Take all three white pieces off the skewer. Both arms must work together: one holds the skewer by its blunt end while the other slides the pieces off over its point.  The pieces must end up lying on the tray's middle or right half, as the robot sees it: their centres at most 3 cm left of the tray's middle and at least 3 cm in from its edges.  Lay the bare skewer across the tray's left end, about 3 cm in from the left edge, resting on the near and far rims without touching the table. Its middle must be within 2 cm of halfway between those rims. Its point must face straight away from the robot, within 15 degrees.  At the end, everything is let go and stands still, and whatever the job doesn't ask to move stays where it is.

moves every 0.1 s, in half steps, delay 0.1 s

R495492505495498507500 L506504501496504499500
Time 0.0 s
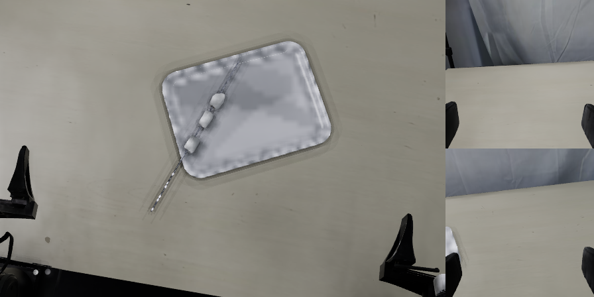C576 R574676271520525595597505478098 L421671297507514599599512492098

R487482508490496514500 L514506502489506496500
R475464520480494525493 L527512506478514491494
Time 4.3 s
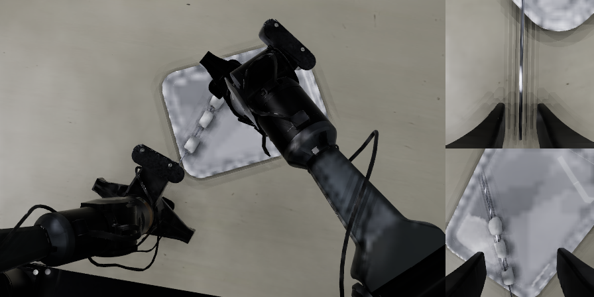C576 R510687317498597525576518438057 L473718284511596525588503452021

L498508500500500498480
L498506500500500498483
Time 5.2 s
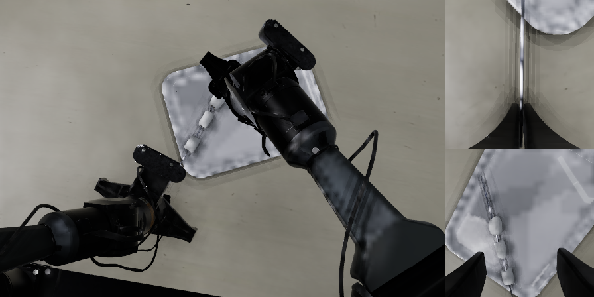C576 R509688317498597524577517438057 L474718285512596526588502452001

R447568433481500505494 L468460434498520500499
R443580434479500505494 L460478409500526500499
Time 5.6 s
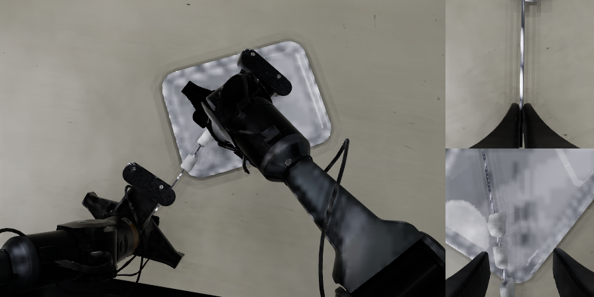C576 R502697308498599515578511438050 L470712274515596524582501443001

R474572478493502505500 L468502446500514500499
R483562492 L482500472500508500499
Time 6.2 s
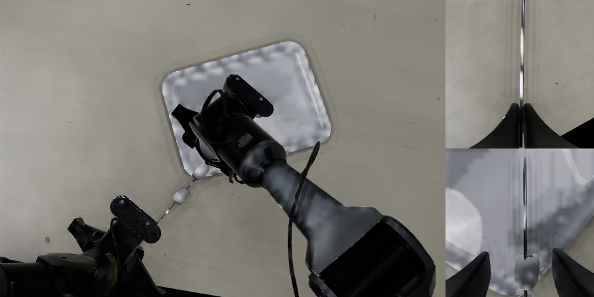C576 R498711304497599511578509438049 L466712265517596522577501436001

R497504496 L492502501
R497506496 L492502501
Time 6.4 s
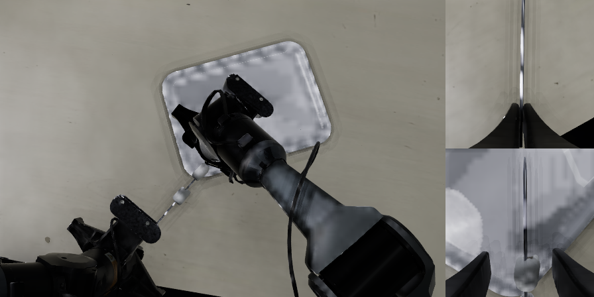C576 R498711304497599511578510438049 L466712265517596522577501436001

R497506496 L492502501
R497504496 L492500501
R497506496 L494500501
R497506496 L494502501
R497504496 L494502501
R497504494 L492502501
R497504496 L492502501
R497504496 L492502501
R497504494 L494500501
R497504496 L494500501
R497504496 L494500501
R497504496 L494500501
R497504496 L496500501
R497504496 L496500501
R497504496 L496500501
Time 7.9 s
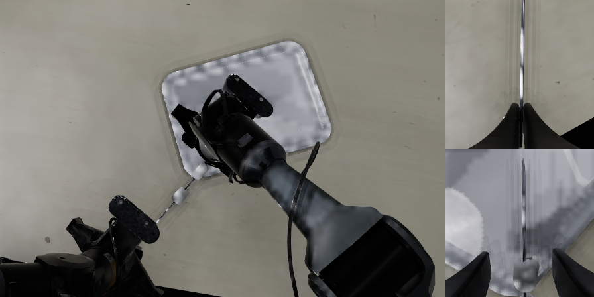C576 R498711304496599511578510438049 L466712265517596522577501436001

R500504498 L496500501
L496500501
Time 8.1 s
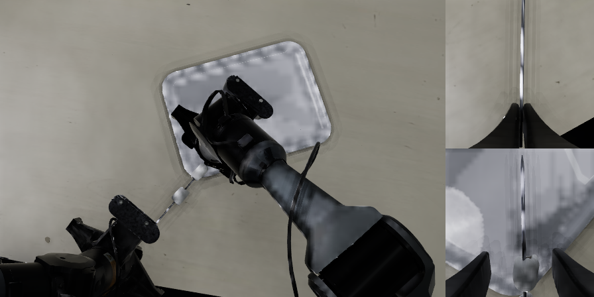C576 R498711304496599510577510438049 L466712265517596522577501436001

hold
hold
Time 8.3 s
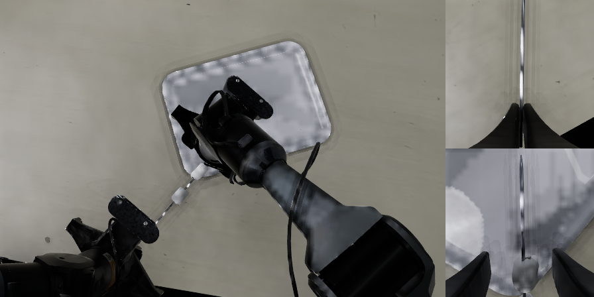C576 R498712304495599510577510437049 L466712265517596522577501436001

hold
hold
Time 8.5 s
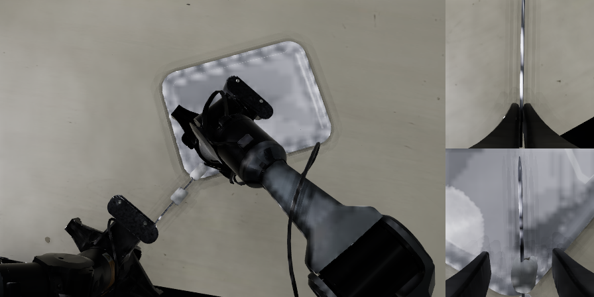C576 R498712304495599510577510437049 L465712265517596522577501436001

hold
R497500496500502500485
R493500493500502500485
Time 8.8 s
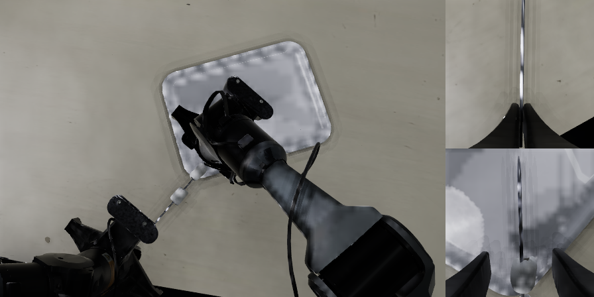C576 R498712304495599510577510437046 L465712265517596522577501436001

R495500495500502500467
R495498497500500500474
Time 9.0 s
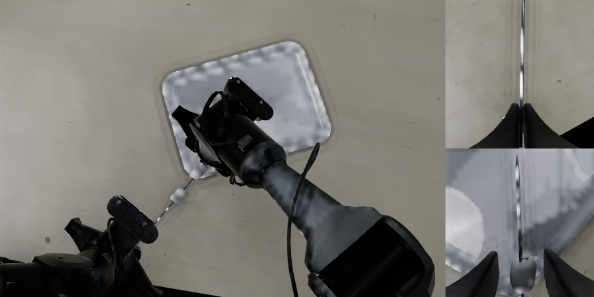C576 R498712304495599510577510437029 L465712265517596522577501436001

R498498498500500500486
R500498500500500500493
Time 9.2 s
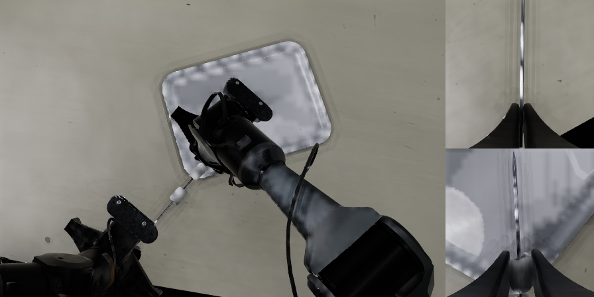C576 R497712303495599510577510436016 L465712265517596522577501436001

R508496513502500500494
R518496524502500500494
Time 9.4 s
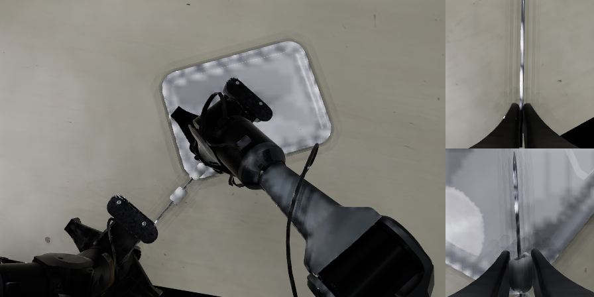C576 R497712303495599510577510436016 L465712265517596522577501436001

R537494547
R553494569
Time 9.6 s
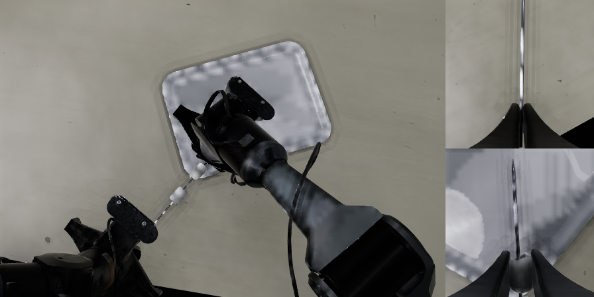C576 R499712305496599510576510436016 L465712265517596522577501436001

R565492583502498500490
R570492587504498497490
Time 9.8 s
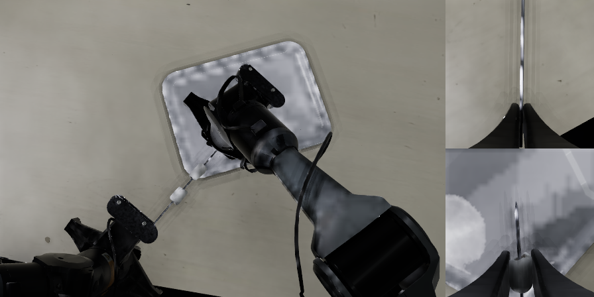C576 R503712311495599511576511436016 L465712265517596522577501436001

R569490585
R569492585
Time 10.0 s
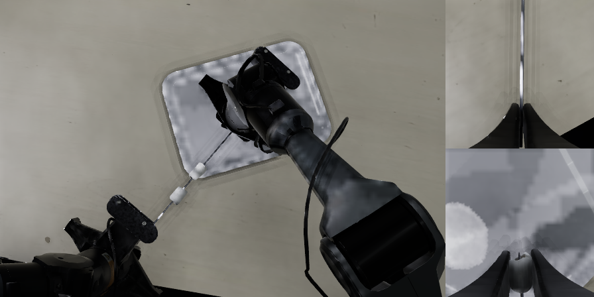C576 R509712318495599512576511436015 L465712265517596522577501436001

R564492577
R561494570502498498490
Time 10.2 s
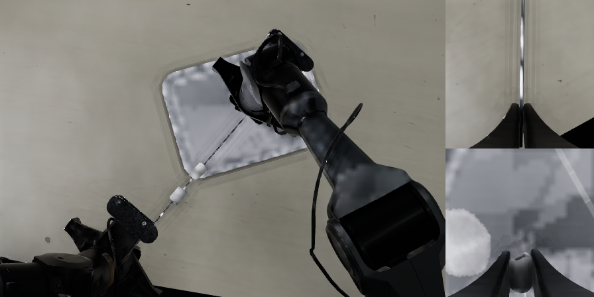C576 R514712325496599513576512436015 L465712265517596522577501436001

R533510560500498498504
R506526554
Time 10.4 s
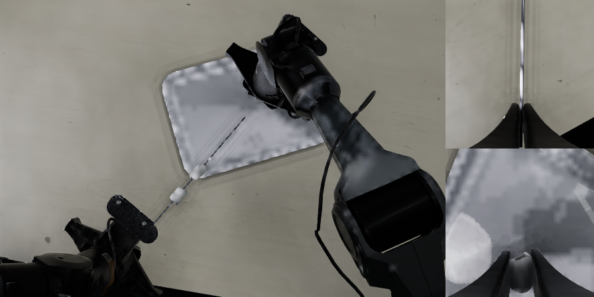C576 R518712331496599513576512436015 L465712265517596522577501436001

R488530540500498498490
R484526527
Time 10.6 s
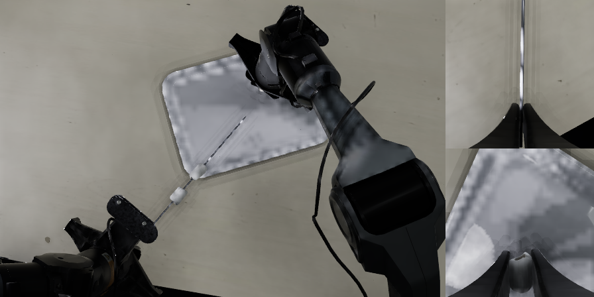C576 R519714334496599513576512436015 L465712265517596522577501436001

R488510514500498498504
R491500505
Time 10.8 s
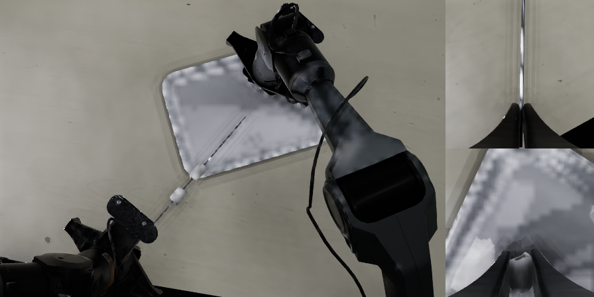C576 R518717337496599513576511436015 L465712265517596522577501436001

R494500499500498498524
R498498498500498498524
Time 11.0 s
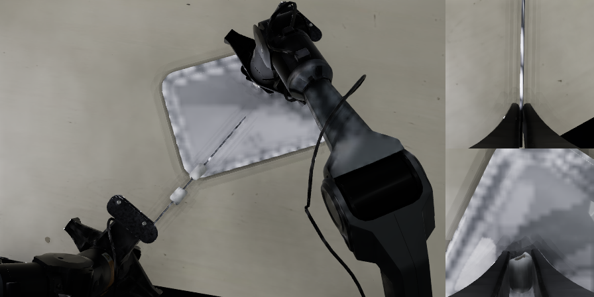C576 R517717337496599513576512436019 L465712265517596522577501436001

R490488485498498498516
R483476470
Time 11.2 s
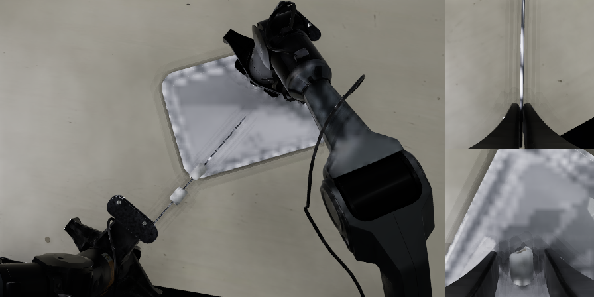C576 R517717338496599514576512436037 L465712265517596522577501436001

R471470431
R462462396
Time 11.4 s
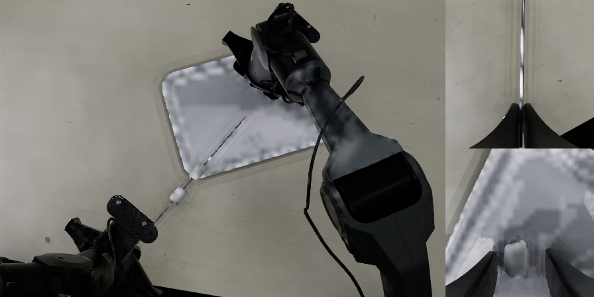C576 R516716335496599512576511436038 L465712265517596522577501436001

R446468381498498502500
R432474385
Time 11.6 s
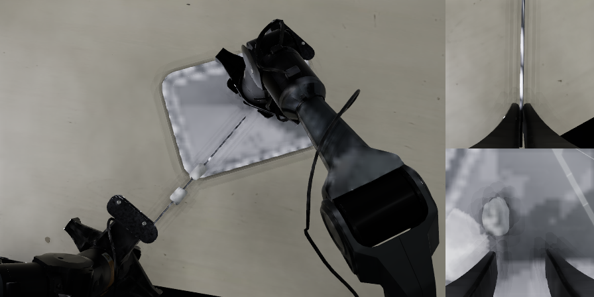C576 R513714325497599510576509436038 L465712265517596522577501436001

R421484391
R413490394503500504500
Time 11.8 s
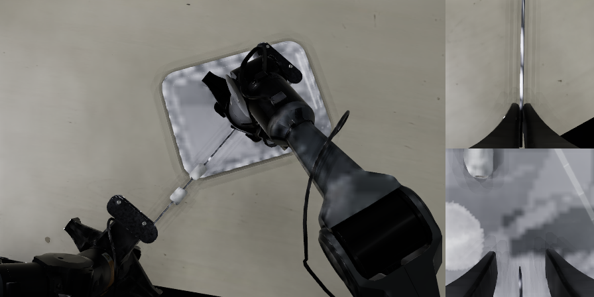C576 R507713315497600509577509437038 L465712265517596522577501436001

R417494407
R425494418501500504500
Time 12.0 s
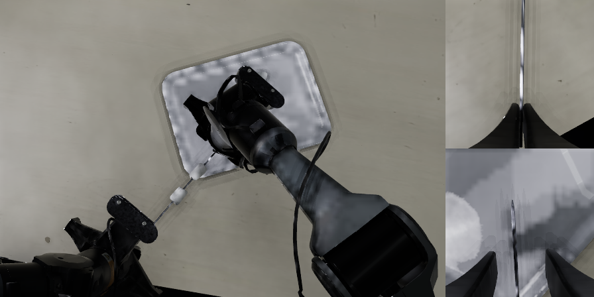C576 R500713306496600509577509437038 L465712265517596522577501436001

R447492443
R464490463
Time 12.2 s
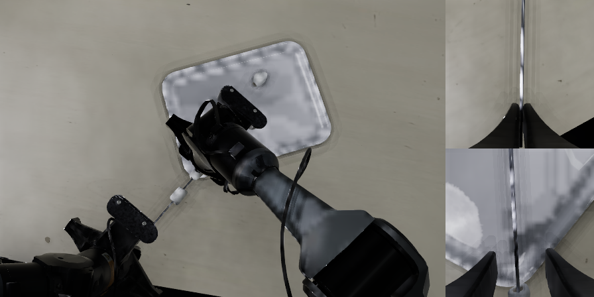C576 R495713299496600509577509437038 L465712265517596522577501436001

R481490483
R491490493
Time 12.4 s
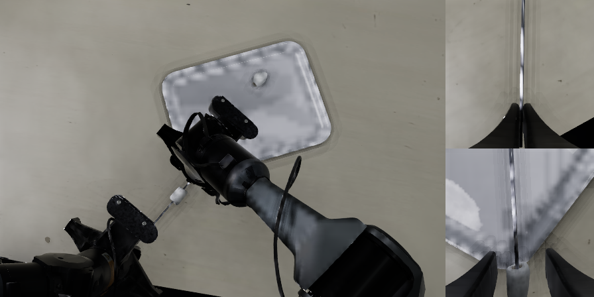C576 R492713296495600508577509436038 L465712265517596522577501436001

R496490499
R498490500
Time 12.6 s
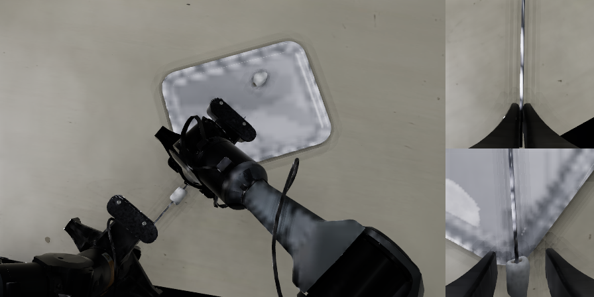C576 R492713296495600508576509436038 L465712265517596522577501436001

R496488501
R496488501
R496488501
R496488503
R496488503
R496488501
R496488501
R496488503
R496488503
R498488502
R496488503
R496488503
R496488503
R498488500
R498490500
R498490500
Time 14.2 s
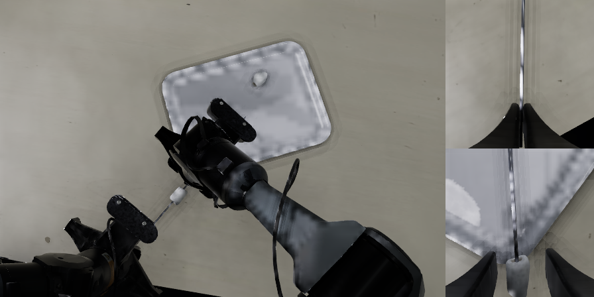C576 R491713296495600509576509436038 L465712265517596522577501436001

R498494500
R498494500
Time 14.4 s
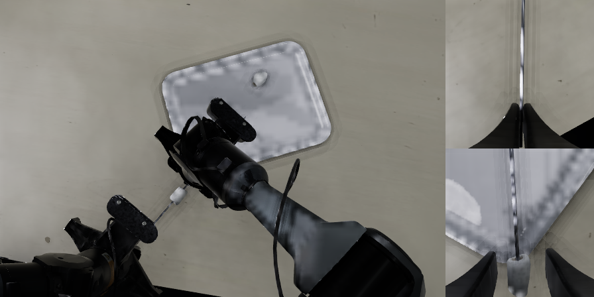C576 R491713296495599509576510436038 L465712265517596522577501436001

R498494500
R498494500
R498494500
R500494502
R500496502
hold
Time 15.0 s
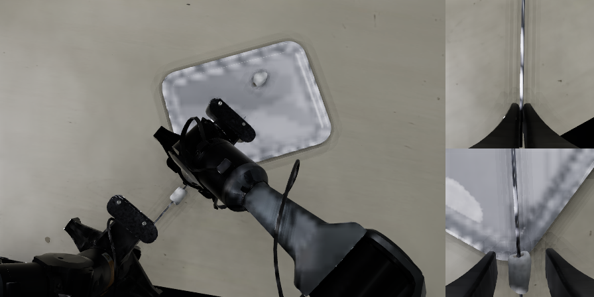C576 R491712296495599509576510436038 L465712265517596522577501436001

hold
hold
R500498502500500500471
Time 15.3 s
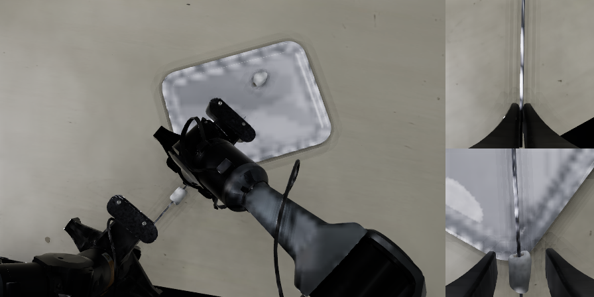C576 R491712296495599509576510436038 L465712265517596522577501436001

R498498502500498500471
R499498504500500500483
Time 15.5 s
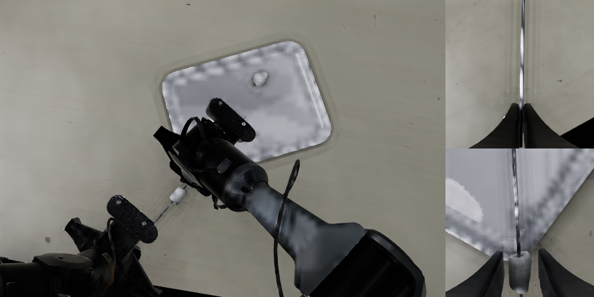C576 R491712296495599509576510436021 L465712265517596522577501436001

R501498506500500500494
R508496515502500500494
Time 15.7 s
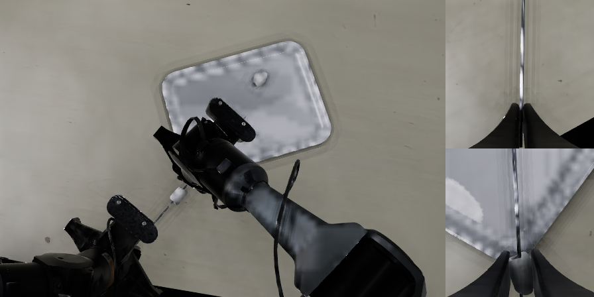C576 R491712296495599509576510436016 L465712265517596522577501436001

R518496526502500500494
R538494553
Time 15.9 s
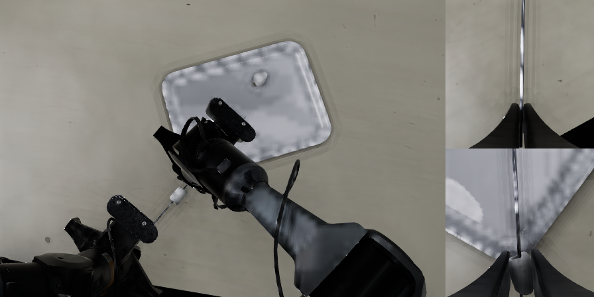C576 R491712296495599509576510436016 L465712265517596522577501436001

R560494576504500497490
R577496596
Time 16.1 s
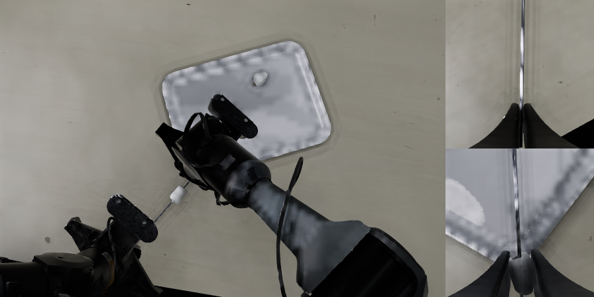C576 R493711299494599510576511436016 L465712265517596523577501436001

R579500597
R577500594503498495504
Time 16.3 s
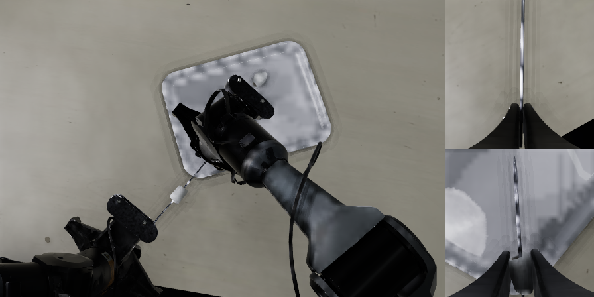C576 R499711306494599511576511436015 L465712265517596523577501436001

R575500592
R574500590
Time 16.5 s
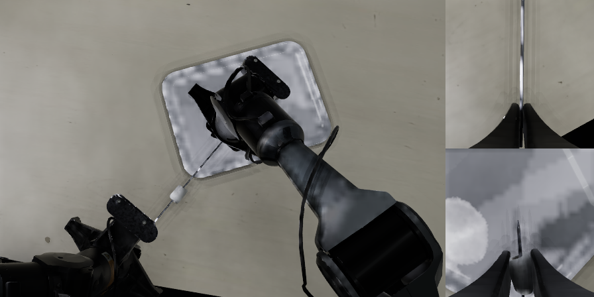C576 R505711314495599512576512436015 L465712265517596523577501437001

R576498590501498496490
R571500580
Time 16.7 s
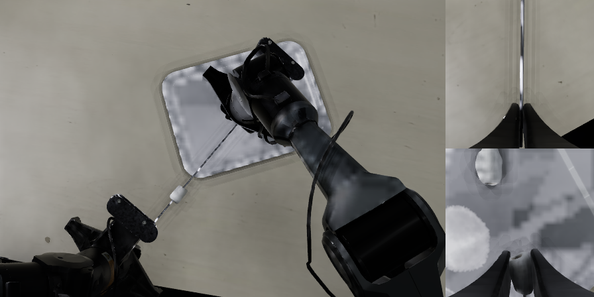C576 R510711321495599513576512436015 L465712265517596523577502436001

R565502571501500496504
R562522537
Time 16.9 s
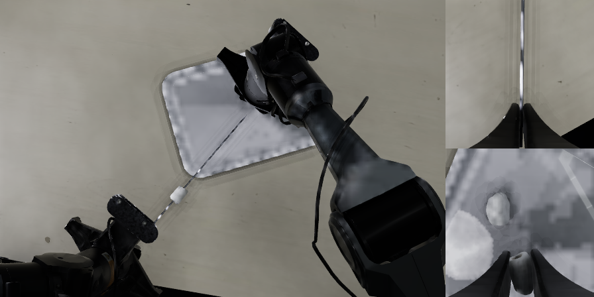C576 R515710328496599515576513436015 L465712265517596523577502436001

R560540511
R549544493
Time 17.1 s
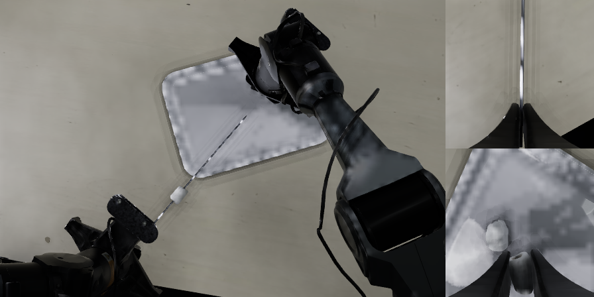C576 R520711331497599515576512436015 L465712265517596523577502436001

R539542488
R523526492
